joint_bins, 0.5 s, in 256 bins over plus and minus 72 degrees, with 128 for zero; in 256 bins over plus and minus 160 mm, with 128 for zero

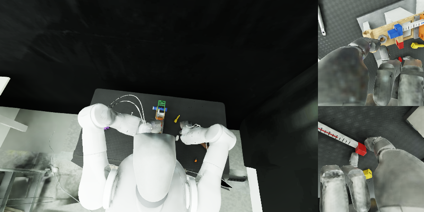R joints 103 -21 -70 88 -59 -30 -33, 443 -188 13, 0 -1 -100, -98 20 0, 25, tips -42 -80 196, -39 -111 195, -21 -77 97, -3 -80 91, 17 -87 79. L joints 118 -16 -57 106 -111 -11 -17, 376 24 145, 26 11 -96, 45 -89 2, 3, tips -39 94 187, -38 102 188, -20 80 100, 0 82 92, 19 85 84. Camera 52 -12 1242, 43 2 -90, 10 -99 2

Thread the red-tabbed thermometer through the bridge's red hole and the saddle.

129 131 125 128 132 126 129 63 128 128 128 128 128 128 128 128 128 128 128 128 128 128 128 128 128 128 128 128 128 128 9 128 128 128 128 128 128 128 128 128 128 128 128 128 128 128
